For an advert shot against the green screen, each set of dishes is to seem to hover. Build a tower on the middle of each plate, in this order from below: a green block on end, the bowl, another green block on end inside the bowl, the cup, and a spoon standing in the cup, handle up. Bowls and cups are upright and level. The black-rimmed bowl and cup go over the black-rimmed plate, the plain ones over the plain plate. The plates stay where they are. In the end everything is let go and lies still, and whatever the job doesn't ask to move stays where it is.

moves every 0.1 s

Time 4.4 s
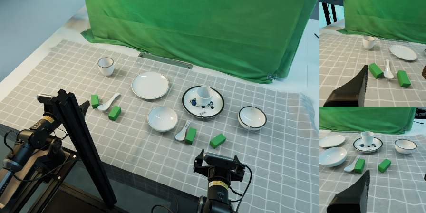C552 R551686342522536591597499477099 L423681398538524589592488464100

R499502503491499504460
R498503507482499507460
R496502510476498509464
R495501511475497509483
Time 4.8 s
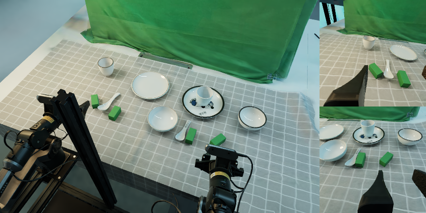C552 R551687344519551584597501477055 L423681398538524589592488464100

R493505515472497511494
R491507519470497513500
R489508525469498513500
R488509527468499512500
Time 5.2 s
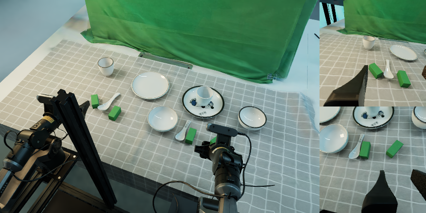C552 R548689351505581559597509479050 L423681398538524589592488464100

R486511532468501512500
R486512535467501510500
R484513539467502508500
R483513542467503506500
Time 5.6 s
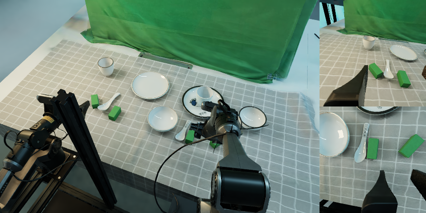C552 R543693365494597525596513473050 L423681398538524589592488464100

R483513541470505504500
R484512540473506502500
R487510532479505500500
R490508524483504499500
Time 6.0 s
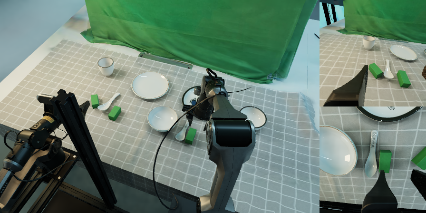C552 R538697380491600499593508465050 L423681398538524589592488464100

R493506517488503498500
R494505514490503498500
R497503507493502498500
R499502501496501498500
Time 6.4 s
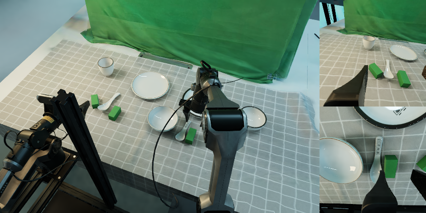C552 R536698385492599491592504461050 L423681398538524589592488464100

R500501498
R501500498
R501500498
R501500498
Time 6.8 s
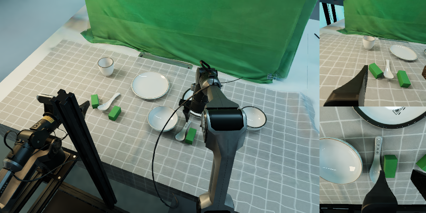C552 R536698385493599490592503461050 L423681398538524589592488464100

hold
hold
hold
hold
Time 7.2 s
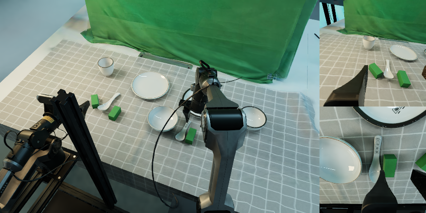C552 R536698384493599489592502461050 L423681398538524589592488464100

hold
R499511499498499500500
R499522498496499501500
R499530497496499501500
R499534497
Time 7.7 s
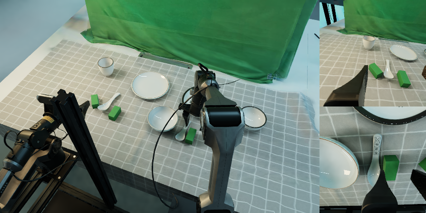C552 R536705383493598484592500461050 L423681398538524589592488464100

R498530498
R498525499
R497519500
R497515500
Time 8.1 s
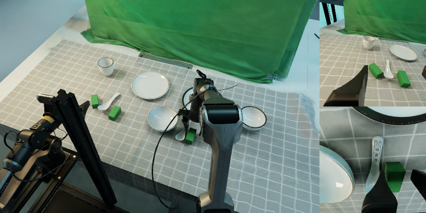C552 R536712382494598484592499461050 L423681398538524589592488464100

R498510500
R498506500
R498504500
R498503500
R498503499
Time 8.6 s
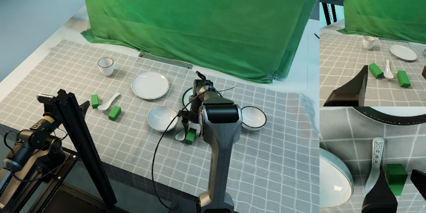C552 R536713382494598484592499462050 L423681398538524589592488464100

R498503499
R498502500
hold
hold
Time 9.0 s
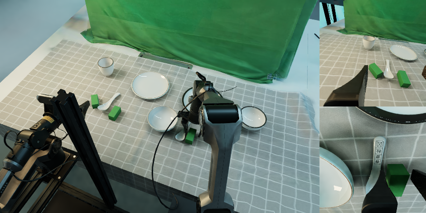C552 R536714382493598484592500462050 L423681398538524589592488464100

hold
hold
R500500500499500500460
R500500500499500499460
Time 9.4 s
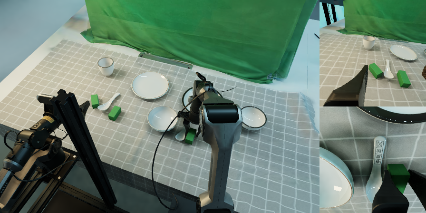C552 R536714382493598484592500462032 L423681398538524589592488464100

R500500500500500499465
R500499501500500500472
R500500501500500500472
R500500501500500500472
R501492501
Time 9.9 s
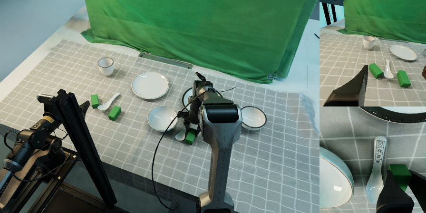C552 R535714382493598484593500462029 L423681398538524589592488464100

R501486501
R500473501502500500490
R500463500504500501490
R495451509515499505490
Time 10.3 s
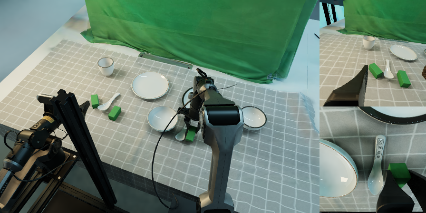C552 R535707383492599487593502463028 L423681398538524589592488464100

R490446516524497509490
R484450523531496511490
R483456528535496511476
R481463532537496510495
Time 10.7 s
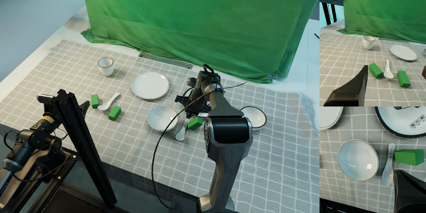C552 R529692390481597518593523471000 L423681398538524589592488464100

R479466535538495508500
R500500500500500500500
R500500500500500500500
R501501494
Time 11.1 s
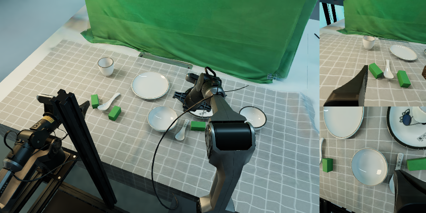C552 R527690394477593530592530476000 L423681398538524589592488464100

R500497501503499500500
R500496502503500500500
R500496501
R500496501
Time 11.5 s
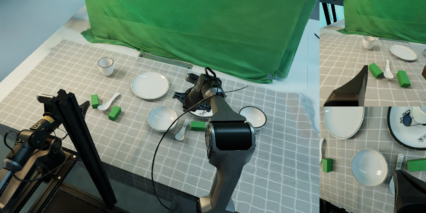C552 R527690394477592531592530476000 L423681398538524589592488464100

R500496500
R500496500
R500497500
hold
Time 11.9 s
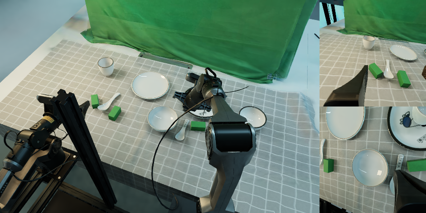C552 R527689394477592532592531476000 L423681398538524589592488464100

hold
hold
R502502500500491495540
R503504500500483491540
R504505499499476486537
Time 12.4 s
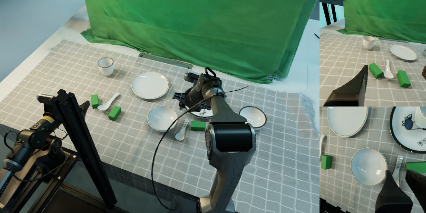C552 R527689394478592532595527487036 L423681398538524589592488464100

R505508498498472483518
R507510497496469481506
R508511497495467480500
R508510497494466480500
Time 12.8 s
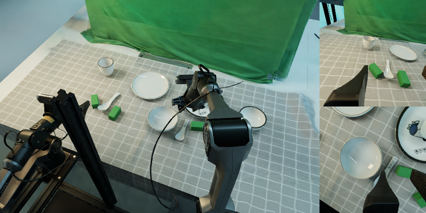C552 R529691394487596524598508520048 L423681398538524589592488464100

R508510497494465480500
R509510497493465481500
R509510497492466481500
R509510497491466481500
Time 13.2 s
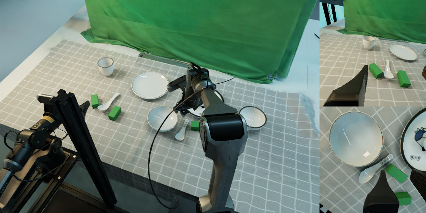C552 R530693394498599516582492556048 L423681398538524589592488464100

R509510497491466481500
R510509497490466481500
R510509497489466481500
R511509497487467481500
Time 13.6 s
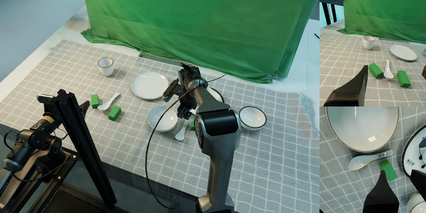C552 R532695394512599510552485584048 L423681398538524589592488464100

R511508498486467481500
R510507498487473483500
R509506497489478486500
R508505497490481488500
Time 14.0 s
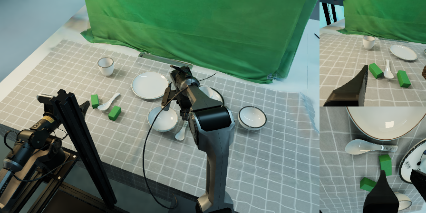C552 R533697394524597504524490596048 L423681398538524589592488464100

R508505498490482489500
R506503499493489491500
R505502499495495494500
R504501499497499496500
